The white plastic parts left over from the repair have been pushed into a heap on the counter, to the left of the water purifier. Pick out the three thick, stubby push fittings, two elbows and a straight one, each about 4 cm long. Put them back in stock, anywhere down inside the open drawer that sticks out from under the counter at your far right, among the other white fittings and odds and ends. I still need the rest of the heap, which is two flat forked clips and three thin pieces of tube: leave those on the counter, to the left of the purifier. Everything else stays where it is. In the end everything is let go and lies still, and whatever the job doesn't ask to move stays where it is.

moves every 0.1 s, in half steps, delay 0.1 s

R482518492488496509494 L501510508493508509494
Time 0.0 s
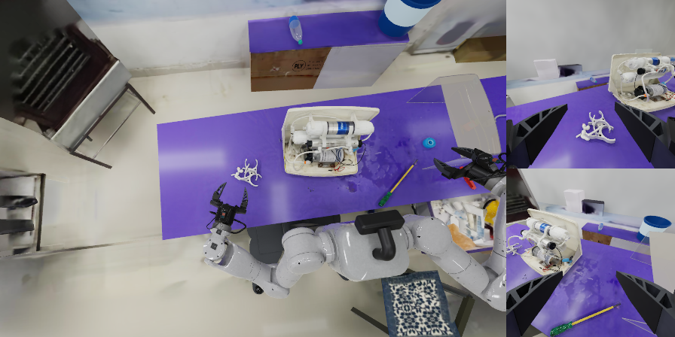C578 R683718313459559570587501550089e699708197 L481744286524524594597500475090e525762188

R464536484477494518494 L502518516486518518494
R439560476464490529488e508450510 L502530527476532531488e398436469
R423576468452486538488e514436518 L502540533467540541488e370410469
R419588463447484540488 L505550535461544543488
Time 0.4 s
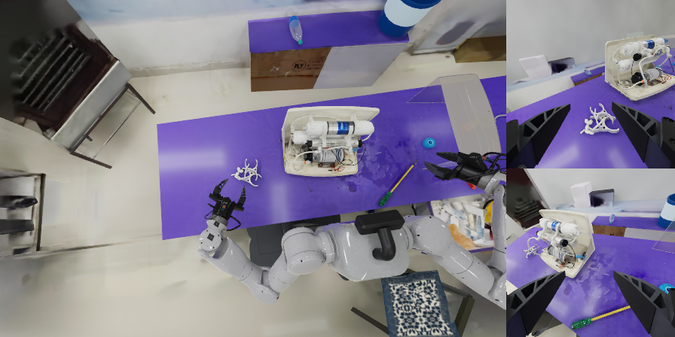C578 R673726310445563555582525552078e701703199 L481748290533540586591512459078e512755186

R415586462446484543488 L503550535462544545488
R413586463446484543488e532458567 L502550538464544544488e379388532
R415586462446482543488e534456583 L504550537464544544492e387374546
R418588459445482541488 L504560533459544544500
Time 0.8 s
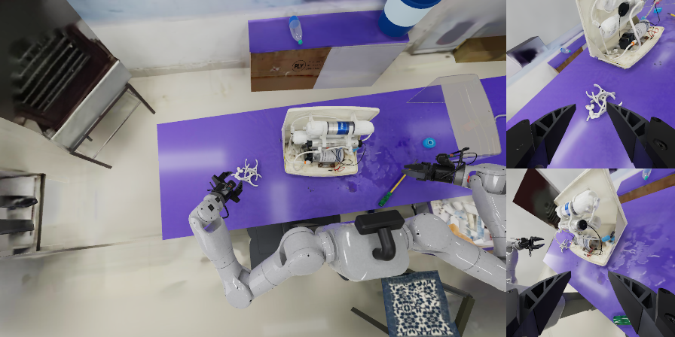C578 R655743302422557524561566543060e706696211 L481758298538570560568523430060e488735190

R414586461445484541488 L502560533462546545500
R416582462447484540492 L501558536464546544500
R419582463447484540500e520532634 L499560537464544544500
R438564473460488530500e509530612 L499560535464544544500
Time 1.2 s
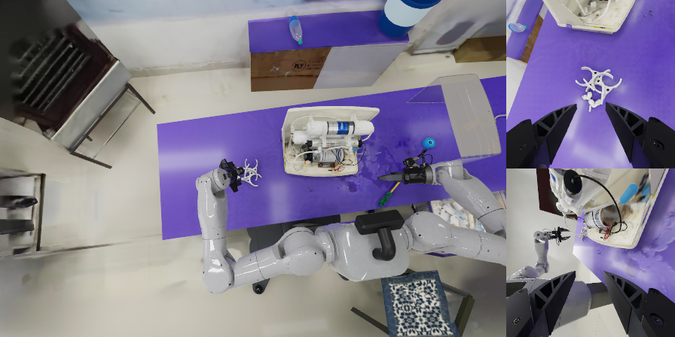C578 R638760295406535496533593518047e713697231 L481771305525593528535518408059e472713208

R456548476471490520500 L500560532464542544500
R479522489485496510500 L500546522473532534500
R494508496 L501534513480524525500
L498518507490512513500
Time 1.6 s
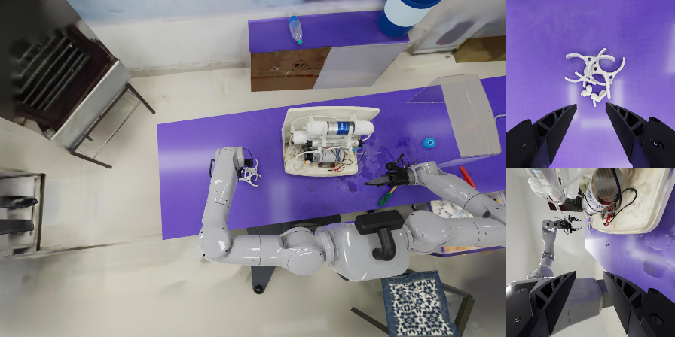C578 R630767291403521486521598503046e714702246 L481781311503600503507503400059e469695232

L501506502495504504500
hold
hold
hold
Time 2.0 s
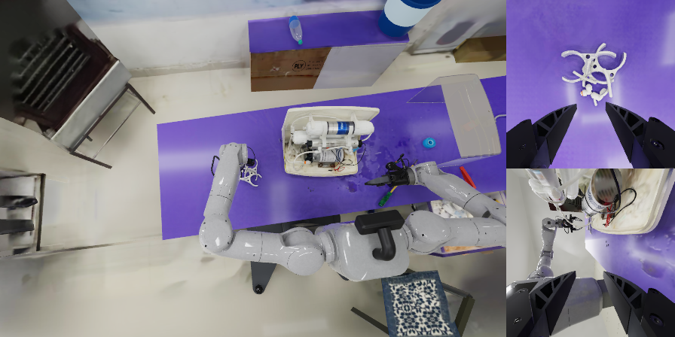C578 R631767291403521486521598503046e714702246 L481782311500600500504500400059e470692237

hold
L501506504500492500494
L503510507500484500494
L504516511500476500488
L505518513500470500489
L506516510500476500493
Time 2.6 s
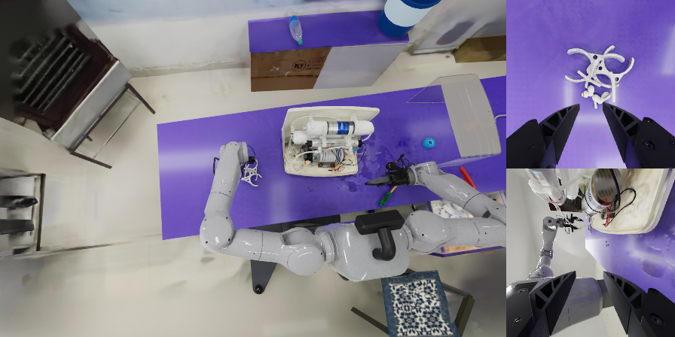C578 R631767291403521486521598503046e714702246 L482785313500600500519500402046e470692239

L505512509500482500500
L502506506500490500500
hold
hold
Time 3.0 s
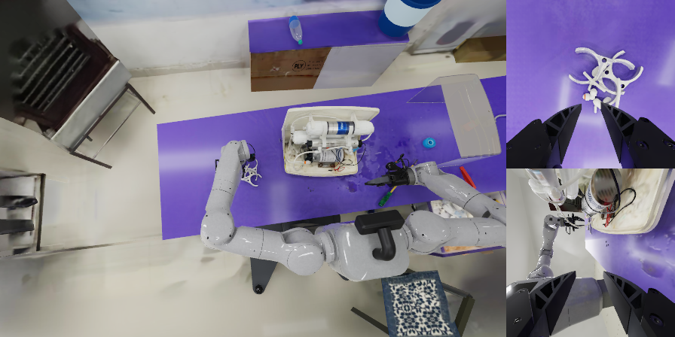C578 R631767291403521486521598503046e714702246 L482787314500600499530499405042e471692241

hold
L499520503
L499542503
L501558497
L500562496
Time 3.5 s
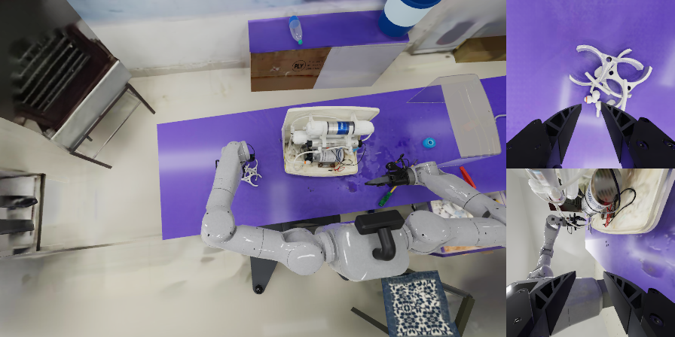C578 R631767291403521486521598503046e714702246 L482792315500600501530501405042e471693243

L500550496
L500536496
L501516497500502500494
L501504497500502500494
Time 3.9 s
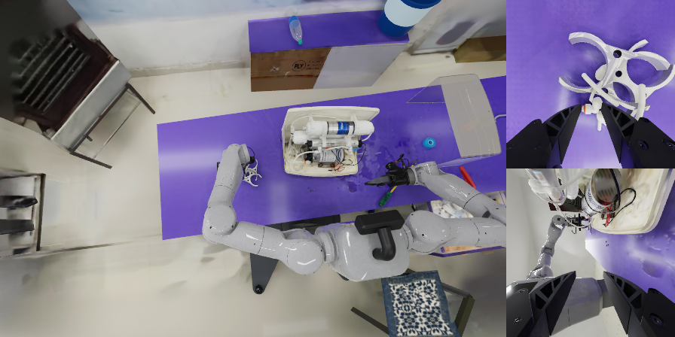C578 R631767291403521486521598503046e714702246 L482800315500600500530500405042e472695246

L502500499500500500488
L500500500500500500488
L500500500500500500488
L500500500500500500494
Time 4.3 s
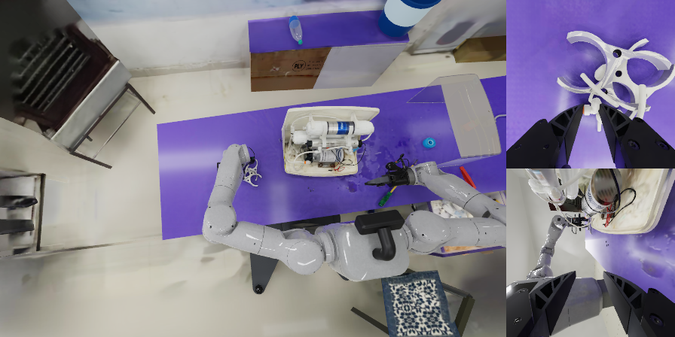C578 R631767291403521486521598503046e714702246 L482801314500600500530500404033e472695247

L500500500500500500494
L497498499500500500494
L495496498500500500504
L497480497e500484496
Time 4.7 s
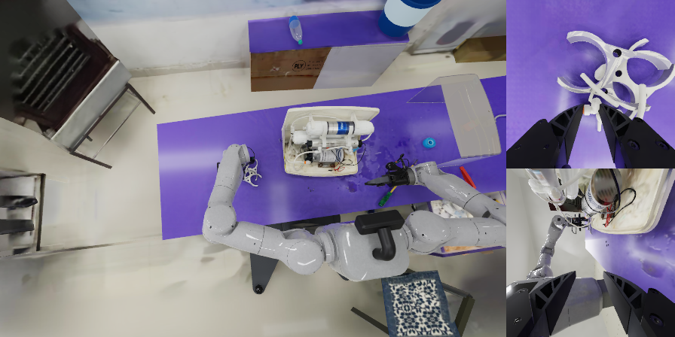C578 R631767291403521486521598503046e714702246 L482801314500600500529500404033e472695246

L499468498e501480491
L500452504
L500444504
L499444503
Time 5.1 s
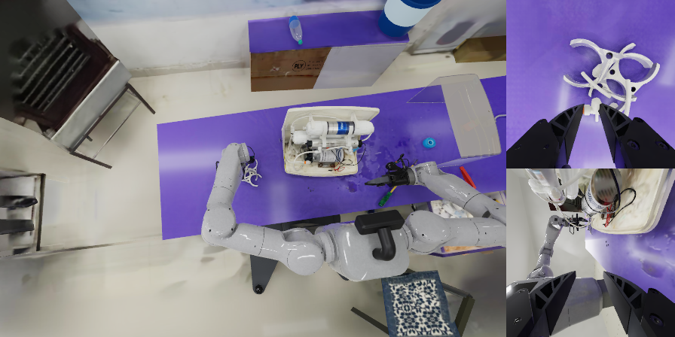C578 R631767291403521486521598503046e714702246 L482794314500600499529499404033e472692244

L500448504
L499470503
L499490503
hold
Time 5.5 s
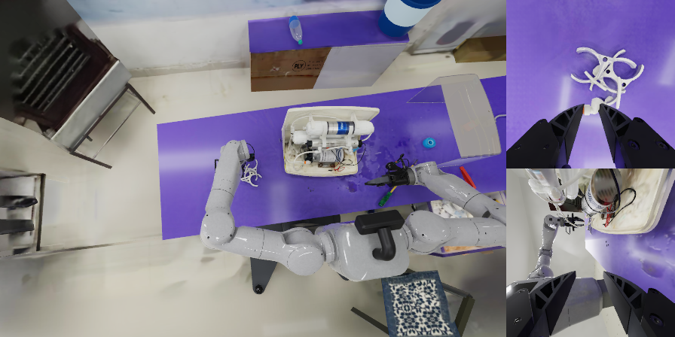C578 R631767291403521486521598503046e714702247 L482786314500600500529500404033e471691241

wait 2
R475504497500500506495 L519496484503502492508
R450506494499500513495 L540492470507506484500
R419510484495498521495 L568488448513510473500
R400512481495498526500 L586484434519512467500
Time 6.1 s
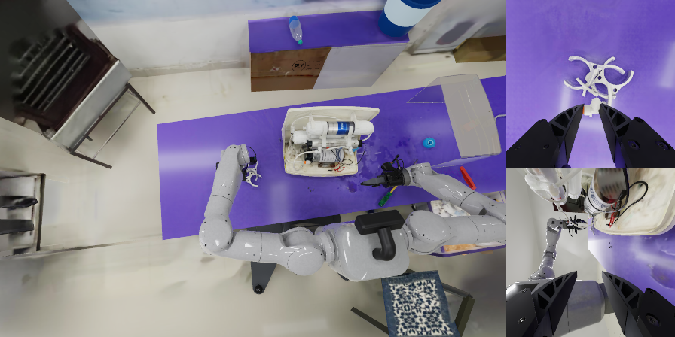C578 R624768291402514487514599503042e713705250 L487785310507600503526501403033e470695233

R415510479495496521500 L600482427522512462500
R438508483496496517500 L605478429523512459500
R469504493497500508500 L610478436522512457500
R490502495 L612480439522512457500
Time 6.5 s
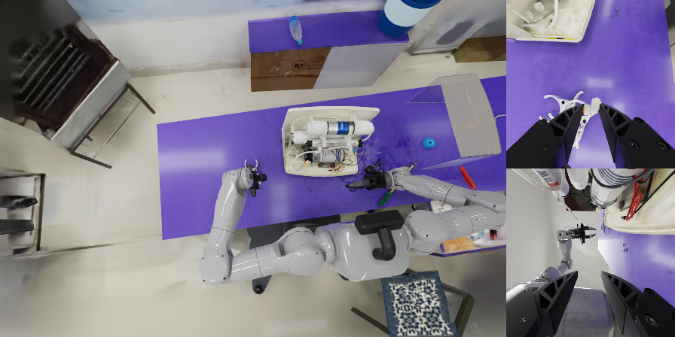C578 R609770288401501485501600501040e711712260 L505782296531594513518508402033e470710211

L616482446522512457500
L620484451520512458500
L622486461520514458500e539526446
L625486469520514458500e530518462
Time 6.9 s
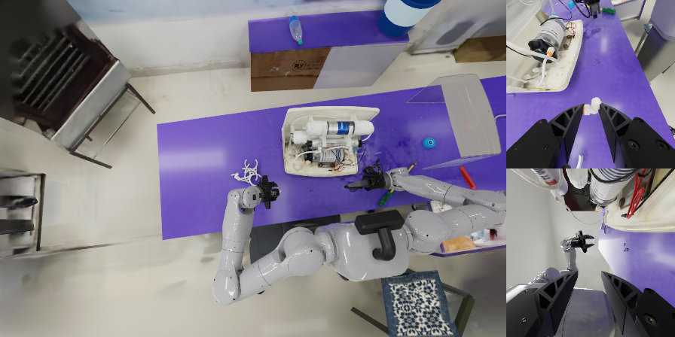C578 R608770288401500485500600500040e710713261 L533777285563574524511522403033e481725192

L626488477518514459500
L630486486518514457500
L630486497518516459500
L629488506519516460500
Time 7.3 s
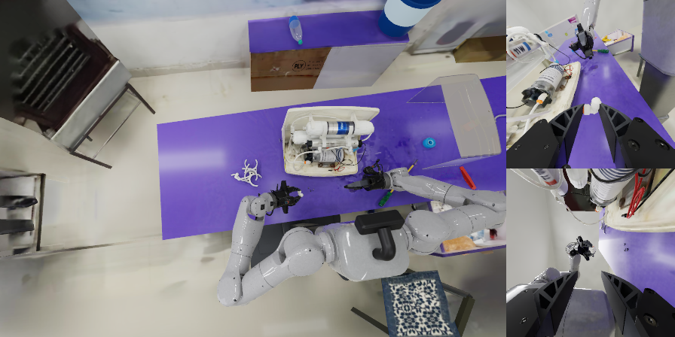C578 R608770288401500486500600500040e710712261 L559774281584548525510533406033e485730189

L624488516520516462500
L625486522522516463500e544608554
L620482528522514463500e576624546
L619480529520512462500
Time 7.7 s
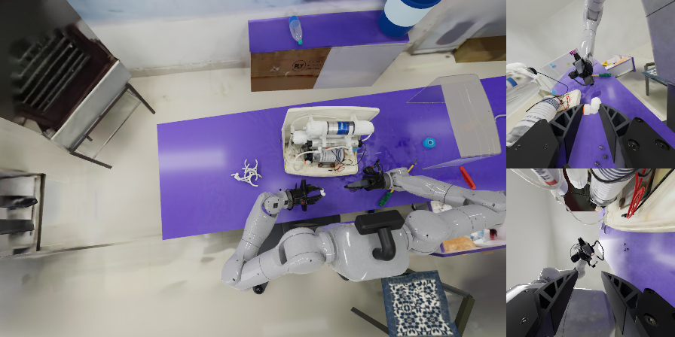C578 R608770288401500486500600500040e710712261 L585773283596520519509543410033e489744199

L589484524514508471500
L560488517510506481500
L530494510505502492500
L508498505
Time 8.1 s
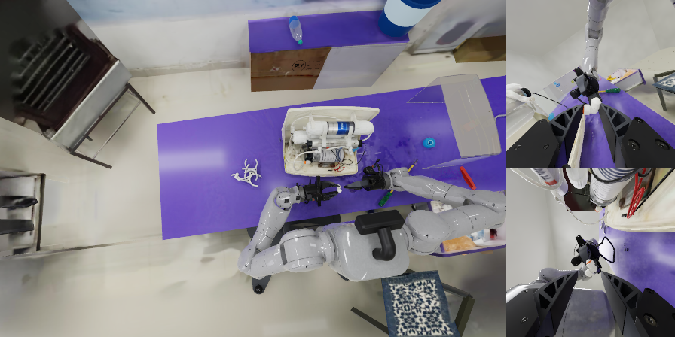C578 R608770288401500486500600500040e710712261 L601770287599501515512550414033e501760206

hold
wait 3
R486502497
R472506494
R464504490
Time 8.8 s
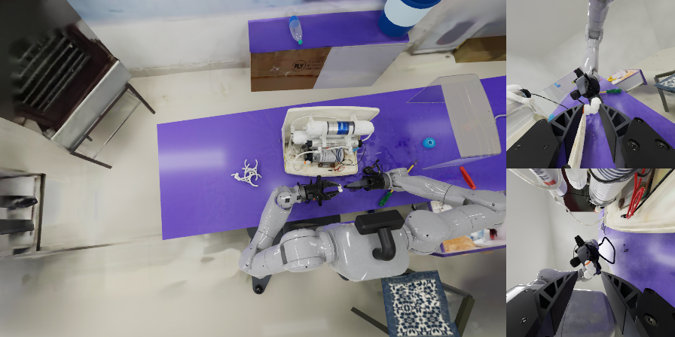C578 R607771288401500486500600500040e710713262 L602770287599500515513550414033e502760206

R467500491
R469498493
R470498495
R481498496501498502461
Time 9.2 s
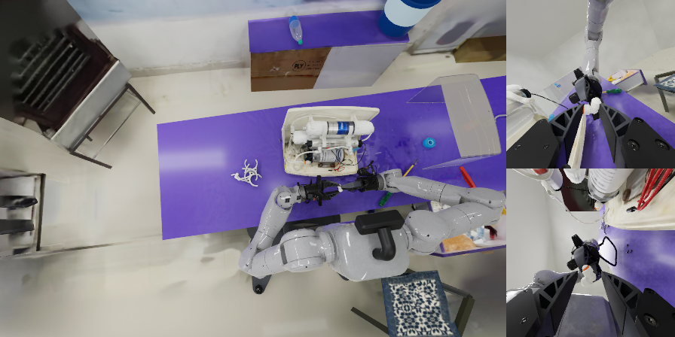C578 R600771286401500486500600500040e709715264 L602770287599500515513550414033e502760206

R492498497501498502461
R499500498500500500475
R500500500500500500477
R500500500500498500477
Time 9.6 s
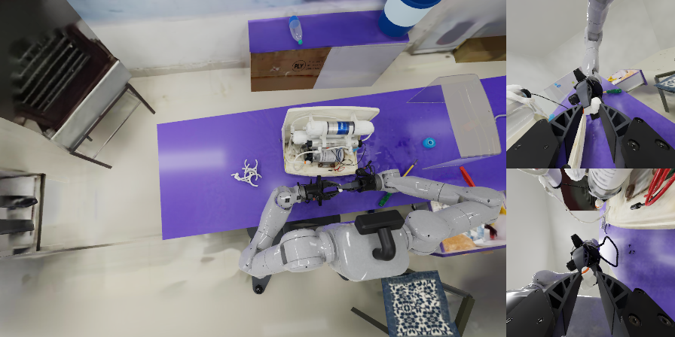C578 R599771286401500486500600500024e709716265 L602770287599500515513550414033e502760206

R500500500500498500477
hold
hold
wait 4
L500500500500500500514
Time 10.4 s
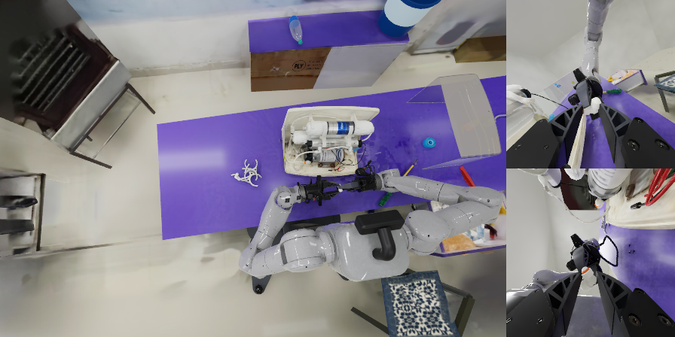C578 R599771286401500485500600500024e708716265 L602770287599500515513550414033e502760206

L500500500500500500514
L500500500500500500508
hold
hold
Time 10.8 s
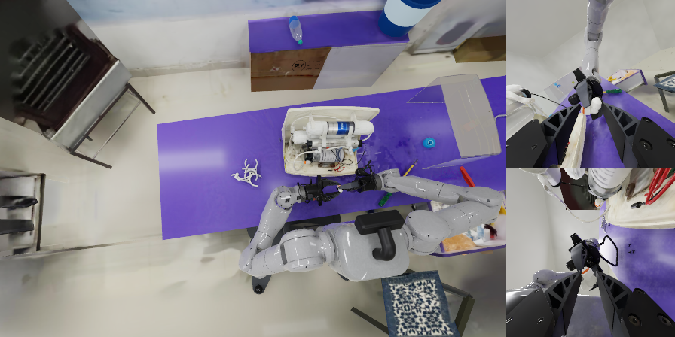C578 R599771286401500485500600500024e709715264 L602770287599500515513550414046e501760206

hold
R526500505501502497490 L474500495
R552500508 L448500492
R594508515504502481490 L409512482499504520500
R621514519505500468490 L384518477500508539500
R637512526507504463490 L370516473502510549500
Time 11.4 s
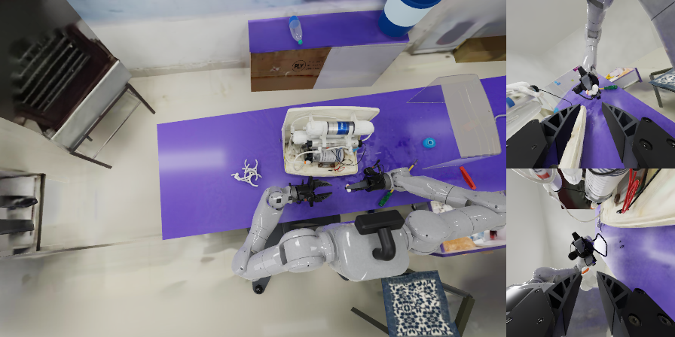C578 R612772287402508484508600501024e711710258 L588770286599507514508551414046e493752204

R637512526508504460490 L368518470502510551500e426388481
R639510521509502458490 L367520468500510549500e446394478
R640510518509502458490 L368518470499508548500
R639510510507504458490 L368518476500510549500
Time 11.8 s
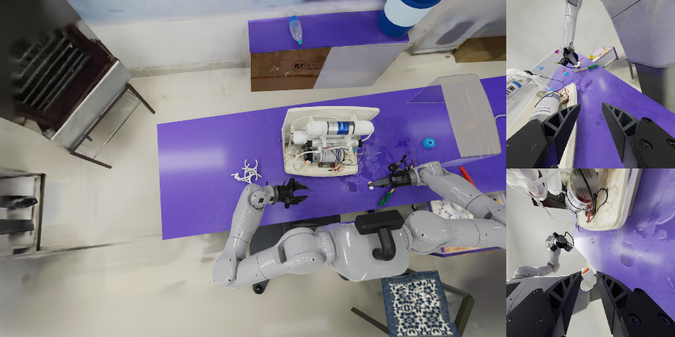C578 R640775290409537485537593506024e714700243 L561773281591541508485551416046e479731201

R638510502507504458490 L369516484499510548500
R639508493508502460490 L366514503500508549493
R639508487506502461490e490450474 L366510514502508551493
R638510479505502464490e488446481 L368506530502510551500
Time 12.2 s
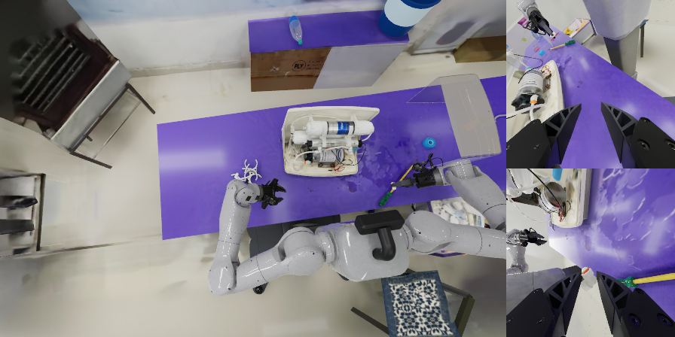C578 R669777290423563488562578510024e713694234 L533776279571570503462542418042e476721200

R639512472505502464490 L370504542502510551500e468436551
R637512466505502464490 L376502557503510552500e468424566
R636510462504502466490 L382504561501510553500
R635510460503502464490 L385504568501510551500
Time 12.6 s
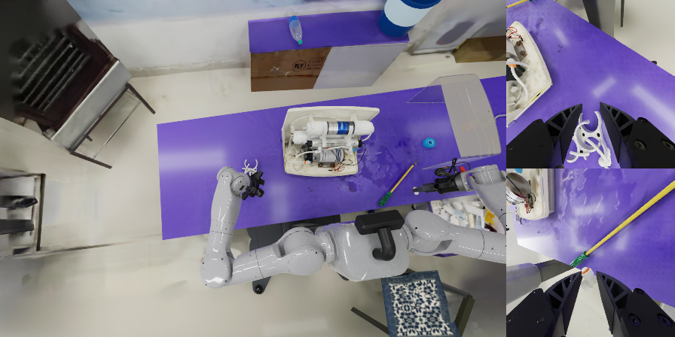C578 R697780284442581491580559513024e710685230 L506778289540592501444526421040e471710210

R636510458504502462490e487462488 L387500574500510549500
R635510454504502462490e487466488 L398512570500510545500
R634508452504502462490 L406528562500510543500
R634510452504502462490 L446544532497506525500
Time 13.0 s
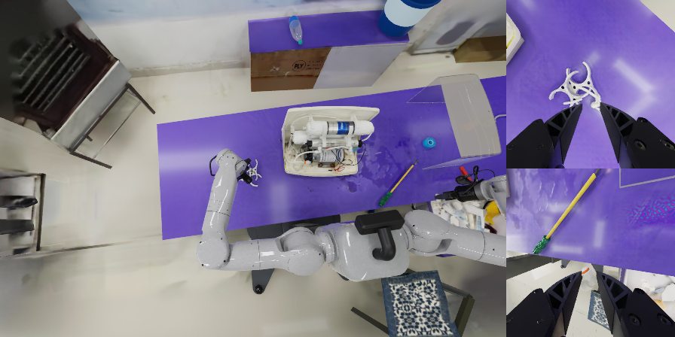C578 R724783276466594495593535515024e708680227 L483779304507600501434506425040e469699225

R635508454504502462490 L482552509497502508500
R633508455504502462490 L494536496
R632508453504502462490 L498514494
R632510453505502464490
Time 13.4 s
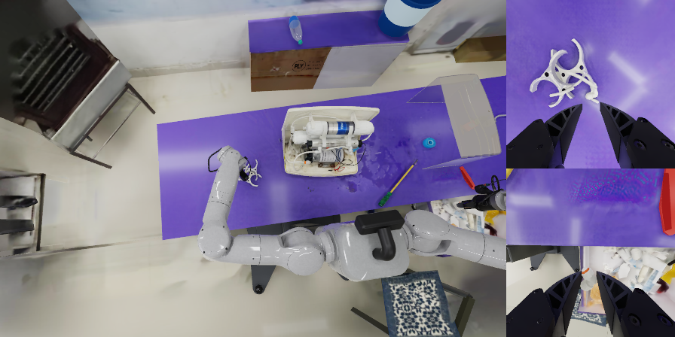C578 R752785267493600499599507515024e707679224 L479786307500600500432500426040e469695232

R634508452505502464490
R628510454505502464490
R621510457503500464490
R588508466501500474490
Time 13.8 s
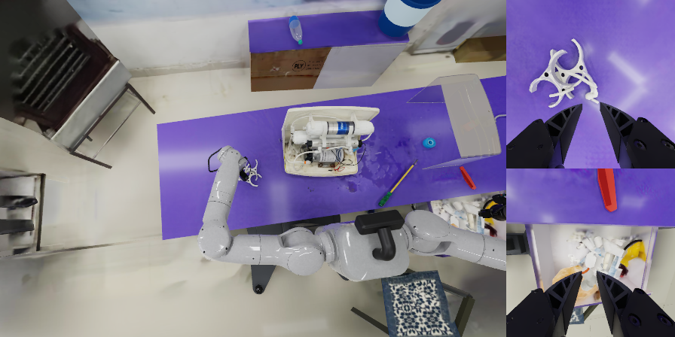C578 R780786258520598504597479514024e708682223 L479786307500600500432500427040e469695232

R560506477502502484490
R530504488502500493490
R509502495
hold
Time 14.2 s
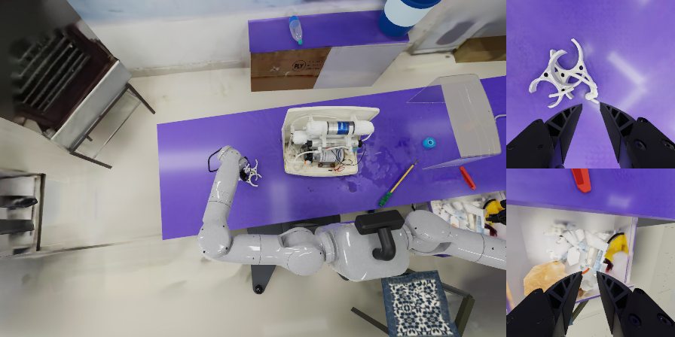C578 R790787255530595505594470514024e709686223 L479787307500600500432500427040e469695232

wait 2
R500528500499500498504 L500502500500490500500
R500554500 L499504498500478500500
R496590501 L500512496499478498500
R500612500 L500520494499480498500
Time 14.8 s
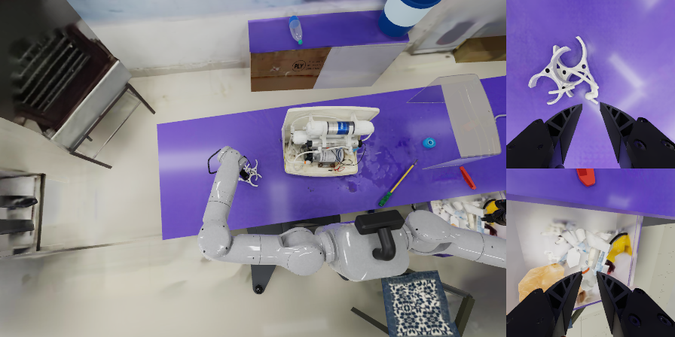C578 R790795255531595505594469514024e711690226 L478787307500600500440500420040e469695232

R497620499 L500536496500488500500
R499614498 L503548497
R495600491496500501500 L500548496
R504560494 L500526494
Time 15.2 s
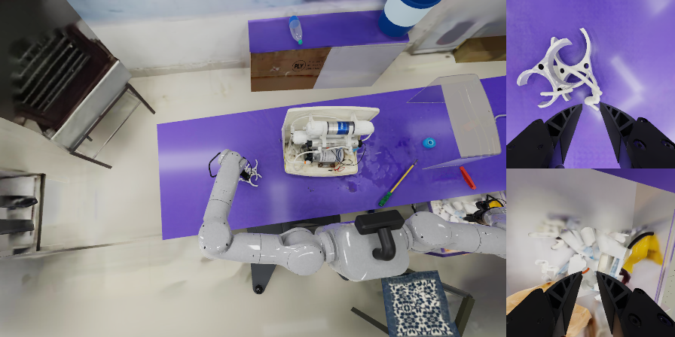C578 R789819255530595506594470512024e714703236 L479795307500600501446501416040e469696234

R515534488497498497500 L500524496
R512536493e495550482 L500516500
R501536497e496548463 L499508496
R493554505e488570464 L500510500
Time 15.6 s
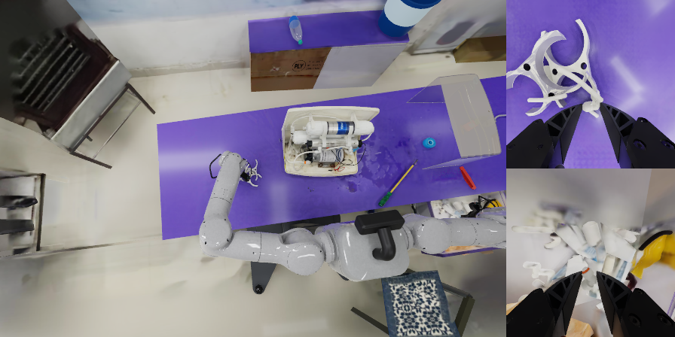C578 R791826254531595504594469515024e713711243 L478799306500600500446500416040e469696236

R495564504 L502518499
R496558500 L501512497498500501494
R496546500 L499504498498500501494
R498524501501502502514 L500500500500500500488
